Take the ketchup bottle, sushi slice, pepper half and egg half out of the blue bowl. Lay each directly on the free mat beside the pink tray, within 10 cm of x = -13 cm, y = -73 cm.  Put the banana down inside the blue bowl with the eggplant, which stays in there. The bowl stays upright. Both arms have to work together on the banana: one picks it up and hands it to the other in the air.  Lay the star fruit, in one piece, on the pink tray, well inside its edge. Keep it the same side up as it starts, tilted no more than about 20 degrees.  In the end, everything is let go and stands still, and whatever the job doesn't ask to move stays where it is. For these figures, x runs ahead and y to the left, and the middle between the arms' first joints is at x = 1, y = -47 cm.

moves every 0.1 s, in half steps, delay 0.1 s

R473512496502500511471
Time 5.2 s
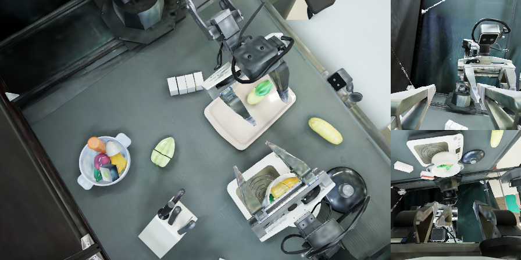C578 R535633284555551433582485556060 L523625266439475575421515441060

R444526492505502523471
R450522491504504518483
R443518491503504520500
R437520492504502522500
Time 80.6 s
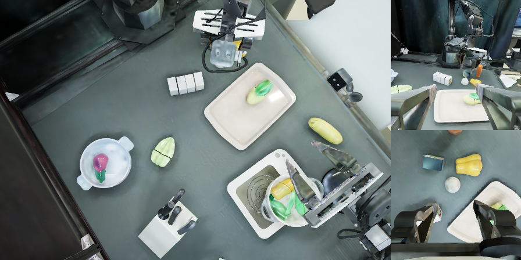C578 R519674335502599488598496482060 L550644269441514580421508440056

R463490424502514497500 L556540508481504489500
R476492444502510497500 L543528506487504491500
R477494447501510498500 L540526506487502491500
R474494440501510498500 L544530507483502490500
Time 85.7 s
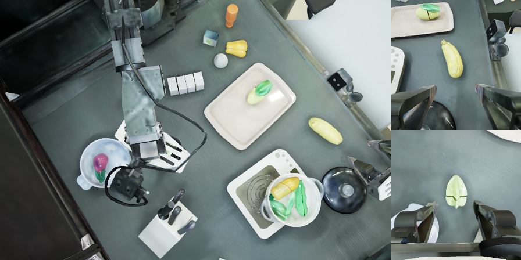C578 R481675274499600500586501450060 L596676275461572557417499444056

L479526519500498500500
L476524517
R500520500 L475528521
R500540500 L472534529
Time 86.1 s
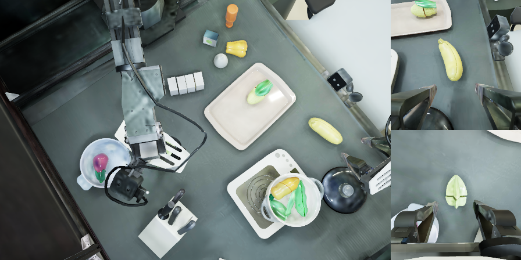C578 R481675274499600500586500450060 L594681278461572557416498445056

R500562503 L467540533
R499576504 L467542533
R500570507507500500500 L470534528
R500558507507500500500 L477526523
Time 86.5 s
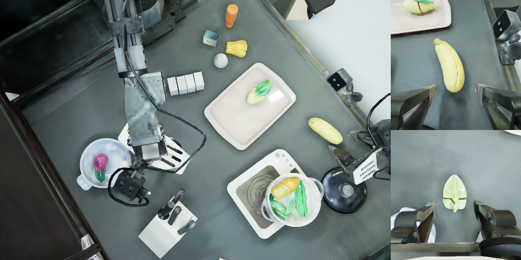C578 R481682273500600498586499450060 L591688283461573557416499445056

R499546509507500500500 L481516516
R499538509 L485510511
R500530510 L485504504
R500524510 L487498501
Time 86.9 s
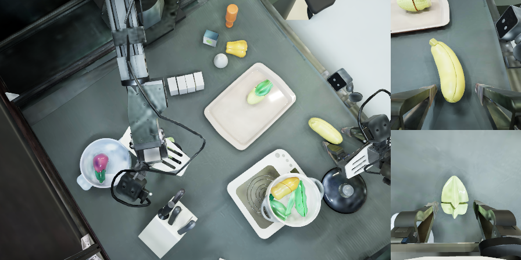C578 R481686272500600498586499449060 L589691286462573557416498446056

R500522510 L488498499
R500520510 L488498499
R500520510 L490496500
R500520510 L488496499
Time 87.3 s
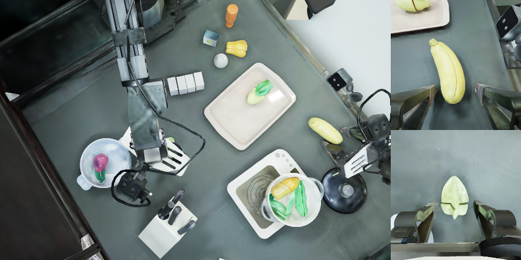C578 R481687272500600499586500449060 L589692286462572557416498446056

R500514507503500500469 L493496500500496500461
R501508506502500501469 L496496499500498500461
R500504503500500500481 L497496500500500500475
R500504503500500500484 L497498500500500500485
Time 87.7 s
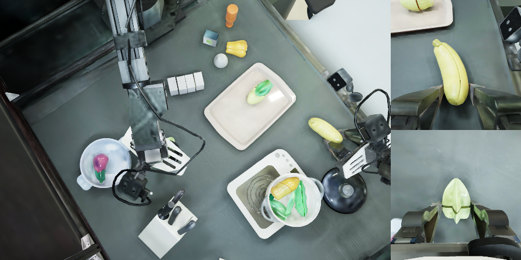C578 R481689273500600500586500449045 L588692286461573556417499444033

R502502501500500500484 L500498500500500500485
R500502503500500500484 L502498501500500500485
R502496501 L500490503
R501488498 L501482506502502501490
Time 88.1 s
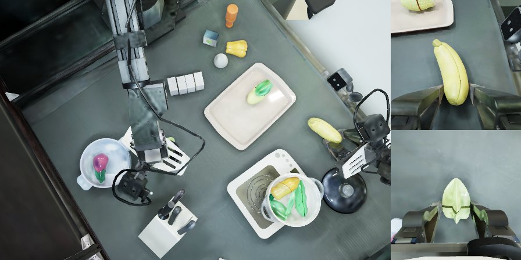C578 R481689273500600500586500449045 L588692286461573556417498444033

R501472498 L501468506
R502456497 L500456503
R503438492 L500444500
R503424490493500500490 L500438500
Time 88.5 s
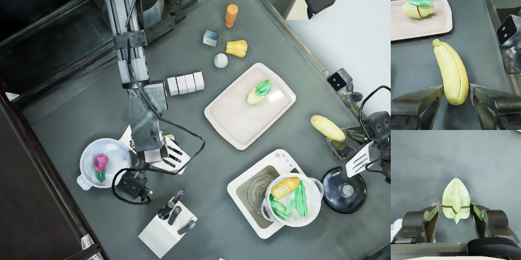C578 R481687275499600504586503449045 L588687286461573557416497445033

R503424490493500500490 L502442501
R503430490493500500490 L502450501
R503448490494500498490 L502468501
R503464490494500498490 L502484501
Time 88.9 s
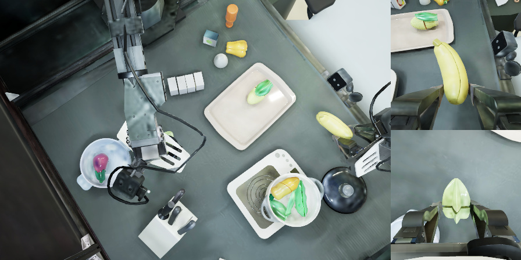C578 R481679275499600504586503449045 L587678286460572557417498445033

R503472490493500500490 L500494503
R501474488493500500490 L502494504
R502474487493500500490 L503496502
R501482491 L503496502
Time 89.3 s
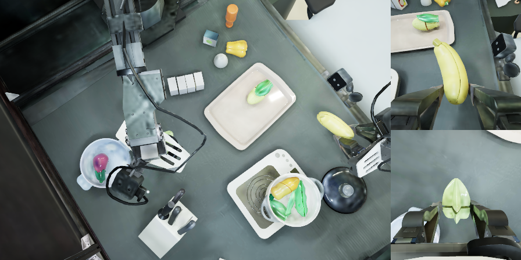C578 R481677275499600503586502449045 L587677286460572556417498444033

R501490496 L500494503
R501494498 L502496504
hold
hold
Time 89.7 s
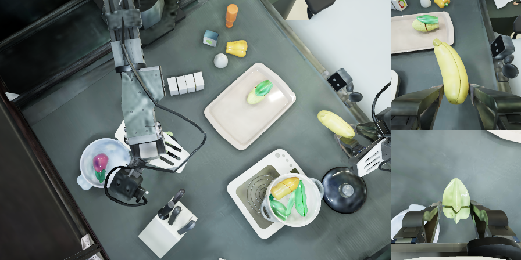C578 R481675274499600501586501449045 L587676286461572557417499444033

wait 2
R513500527498490499490 L492492497
R526500553500480500490 L483482496
R529504560503478500490 L482478497
R540508565503474500490 L478476497502498501490
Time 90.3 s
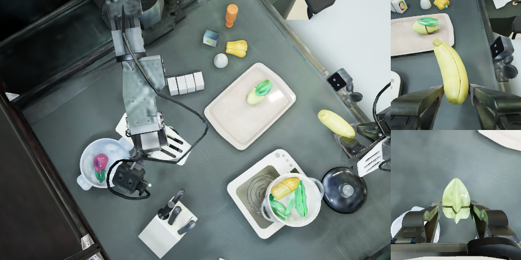C578 R482674278500600499588500453045 L586675286461572557416498445033

R546510570503472500490 L473474496
R551510576503470500490 L472470495503498502490
R540510558503476500490 L476478495
R546510550504476501490 L476478495
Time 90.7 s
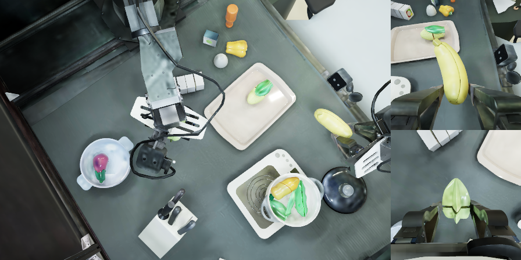C578 R490673288500600499594500467045 L583670285460571558417498445033

R556512550504474501490 L475476494500500503490
R570514557504468501490 L469470495
R553512546503476502490 L478476497
R556512535503476502490 L476476495503498500490
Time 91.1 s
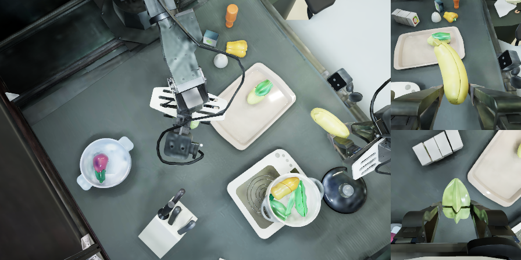C578 R500673295500600499598500481045 L578666284459570558416496445033

R564512531503474502490 L473472496504500501490
R578512531504470501490 L469468495
R560514523504478501490 L478478497
R559518510505478503490 L480480498502500501490
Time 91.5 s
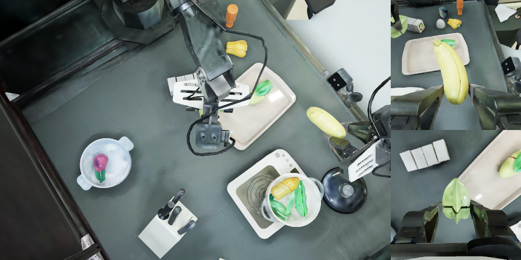C578 R511672299501600498600499495045 L574661283458569559416496446033

R568520497505474503490 L480476498
R582522495505468503490 L474470499503500502490
R562520500505476503490 L480478498
R543538501505484503490 L484484498
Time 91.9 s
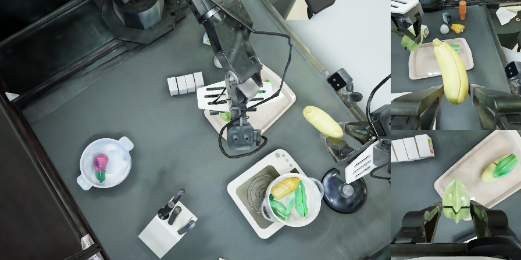C578 R522673298501600498600500509045 L570657283458568560416495446033

R528552498503490502490 L487484501
R527558497503490502490 L487484501
R524552500503492502490 L487486501
R520544502503492502490 L490490500503498500490
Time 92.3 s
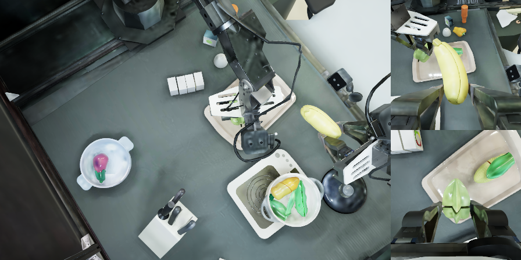C578 R528679297500600499599500513045 L568654282458567561416495446033

R512540504503494502490 L492492501
R507536505503496502490 L493492503
R505534506 L494494501
R503534510503496502490 L493494503
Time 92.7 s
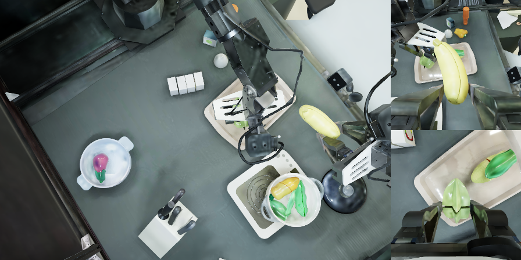C578 R530682296501600498599499514045 L567653282457567561416495446033

R502538511505496503490 L494494501
R498540513505496503490 L493494503
R497536515505496503490 L496496502
R497530515505496503490 L496496502
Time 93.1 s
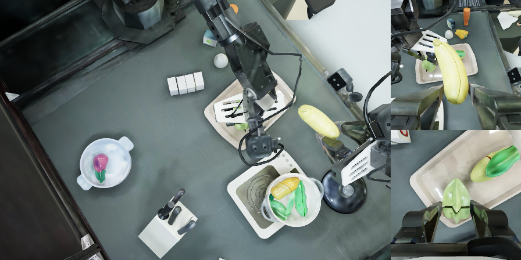C578 R530685295501600498599499515045 L566652282457567561416495446033

R497526515507496505490
R496524517507496505490 L496498502
R497522515507496505490
R497520515505496503490
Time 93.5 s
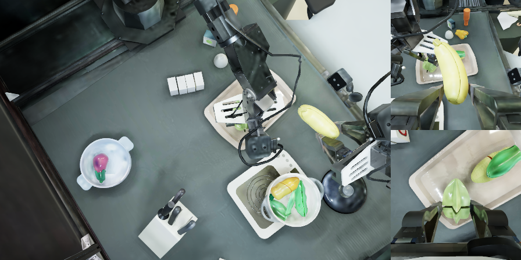C578 R530686296501600498599499515045 L566652282457567561416496446033

R498518513505498503490
R497510508
R498506503
hold
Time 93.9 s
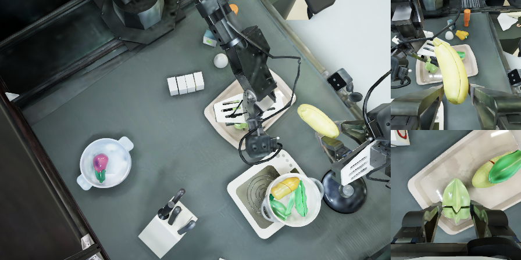C578 R530688297500600500599500516045 L566651282457567561416496446033

hold
hold
R500500500500500500514
R499500502500500500514
R499500502500500500511
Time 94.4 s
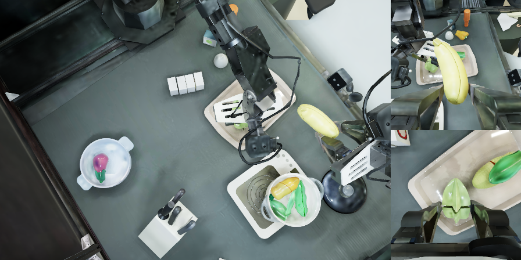C578 R530688297499600500599501516051 L566651282457567561416496446033

hold
hold
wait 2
R499468502
R497434505
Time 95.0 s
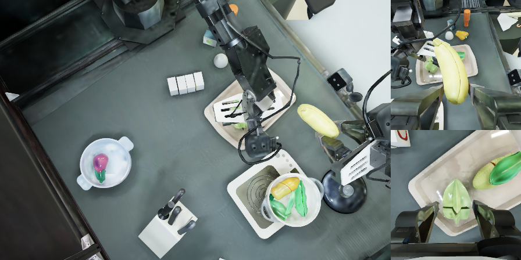C578 R529688298499600501599501516057 L566651282457567561416496446033

R500414507492492494500
R508408506482486487500
R510422510475478480500
R508434513473474479500
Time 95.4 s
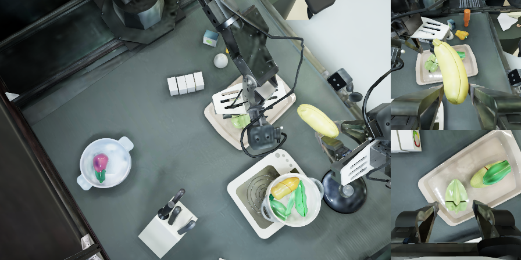C578 R529677299502600497598498522057 L566652282457567561416496446033

R505442513472474477500
R508444513472474477500
R510446510472474477500
R514446508472474477500
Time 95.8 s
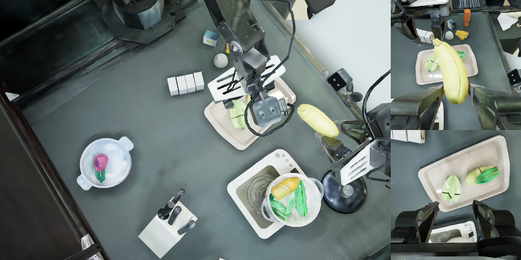C578 R530668302516597483592491539057 L566652282457567561416496446033

R519448504472474477500
R522448501472474477500
R526450494472474477500
R530450489472476477500
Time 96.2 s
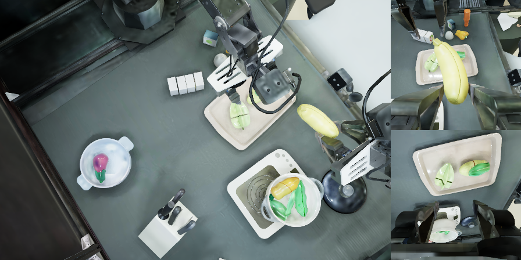C578 R533660303532590471582488556057 L566652282457567561416496446033

R532454483473476476500
R532458479473476476500
R531460473473478476500
R528460471473480476500
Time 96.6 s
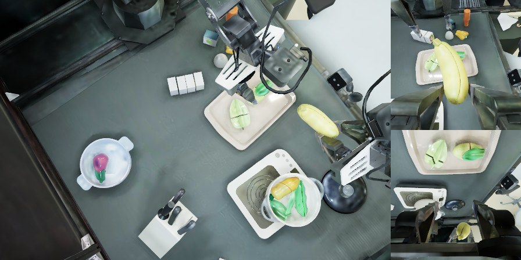C578 R539653301550580465568490573057 L566652282457567561416496446033

R528458471474480474500
R528458471477480474500
R528458471477480474500
R528460471479482475500
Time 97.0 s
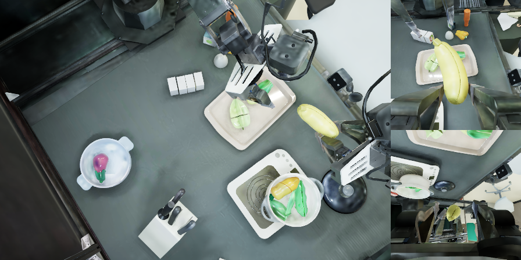C578 R545646298566566463551496586057 L566652282457567561416496446033

R524468473483486476500
R521476473488488479500
R516492477495496487500
R515502479503502492500
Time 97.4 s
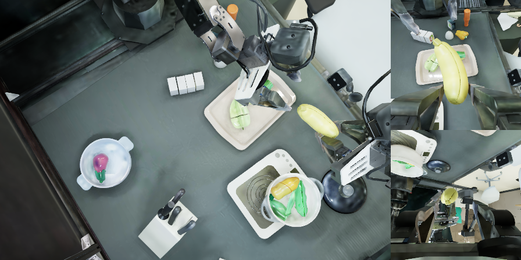C578 R550641296577553465540502592057 L566652282457567561416496446033

R518504481
R520504480
R526506481
R532508483
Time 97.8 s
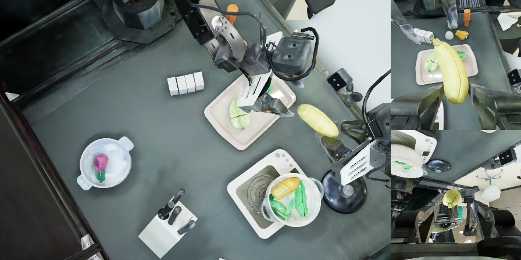C578 R552643293578552465541501591057 L566652282457567561416496446033

R534510483
R534510483
R530506485
R523502489
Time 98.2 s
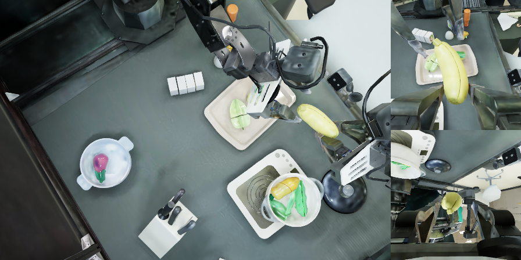C578 R556646291578552465541501591057 L566652282457567561416496446033

R518500488
R520498490
R521500488
R520500490
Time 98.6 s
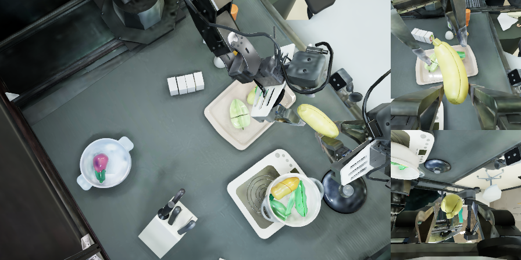C578 R558647290578552465541500591057 L566652282457567561416496446033

R518500488
R519498491
R515496493
R511494495
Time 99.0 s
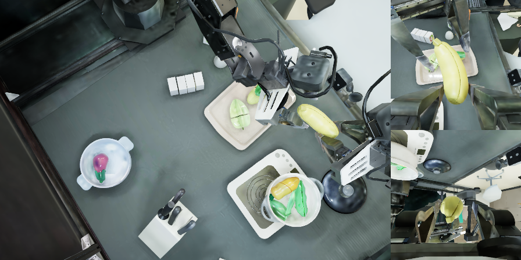C578 R560649289578552465541500591057 L566652282457567561416496446033

R509492494
R507492493
R507490493498500496460
R506492495500500497460
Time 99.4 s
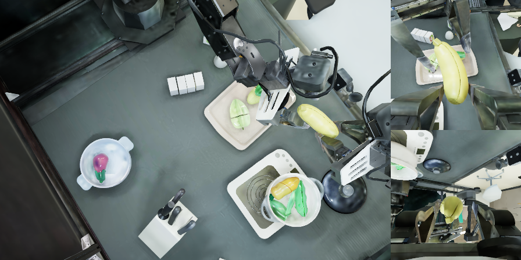C578 R561649289578552465541501591051 L566652282457567561416496446033

R507496497500500497473
R506496502501498498482
R506496502501498498483
R503498502500498500483
